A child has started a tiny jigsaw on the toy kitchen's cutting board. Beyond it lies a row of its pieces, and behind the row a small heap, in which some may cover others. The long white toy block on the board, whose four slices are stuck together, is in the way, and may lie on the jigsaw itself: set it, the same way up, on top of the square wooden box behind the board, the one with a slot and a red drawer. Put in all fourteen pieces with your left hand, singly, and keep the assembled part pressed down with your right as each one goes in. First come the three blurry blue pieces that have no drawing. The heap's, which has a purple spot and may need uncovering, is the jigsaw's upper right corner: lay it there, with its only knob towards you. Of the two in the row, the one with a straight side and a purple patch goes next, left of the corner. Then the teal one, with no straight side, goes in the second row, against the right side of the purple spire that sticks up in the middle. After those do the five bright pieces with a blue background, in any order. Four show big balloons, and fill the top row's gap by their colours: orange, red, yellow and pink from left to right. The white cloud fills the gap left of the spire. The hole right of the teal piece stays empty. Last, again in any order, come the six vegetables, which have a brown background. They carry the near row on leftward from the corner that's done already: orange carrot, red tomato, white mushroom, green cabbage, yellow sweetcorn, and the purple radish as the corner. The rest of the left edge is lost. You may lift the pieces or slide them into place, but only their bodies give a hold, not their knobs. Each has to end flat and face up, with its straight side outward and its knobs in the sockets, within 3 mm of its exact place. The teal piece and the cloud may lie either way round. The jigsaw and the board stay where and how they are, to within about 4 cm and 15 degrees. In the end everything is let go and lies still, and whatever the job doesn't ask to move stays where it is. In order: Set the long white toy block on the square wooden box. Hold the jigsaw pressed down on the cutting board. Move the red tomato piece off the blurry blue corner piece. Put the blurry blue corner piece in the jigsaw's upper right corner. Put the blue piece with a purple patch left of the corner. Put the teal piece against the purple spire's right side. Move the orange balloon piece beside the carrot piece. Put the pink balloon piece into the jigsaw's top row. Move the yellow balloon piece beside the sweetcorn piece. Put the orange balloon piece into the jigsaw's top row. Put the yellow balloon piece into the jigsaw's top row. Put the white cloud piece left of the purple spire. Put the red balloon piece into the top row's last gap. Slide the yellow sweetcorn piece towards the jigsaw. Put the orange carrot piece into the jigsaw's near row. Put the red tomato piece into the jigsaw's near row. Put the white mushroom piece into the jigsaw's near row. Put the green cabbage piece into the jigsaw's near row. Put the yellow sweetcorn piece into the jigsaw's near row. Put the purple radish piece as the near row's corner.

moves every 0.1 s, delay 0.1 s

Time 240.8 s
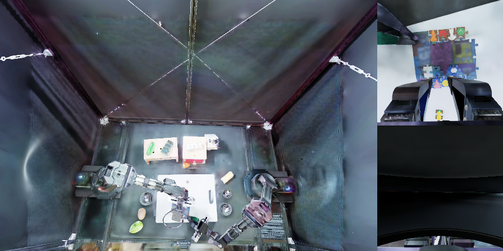C564 R502810257426539555441501420000 L503804274507598482598490482021

R502504501 L517507542501503502500
R502504501 L506510525501502503500
R503504502 L499510511
R503505501 L497508505500500502500
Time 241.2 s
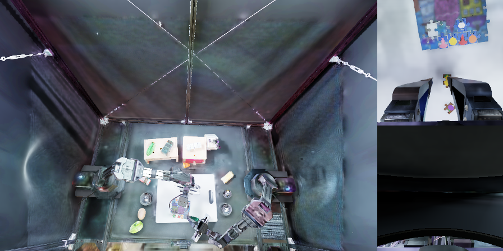C564 R502810257426539555441501420000 L509808288504598482597492477021

R502504501 L497505503
R503504502 L497504503
R503504502 L497503503
R502504501 L496503503
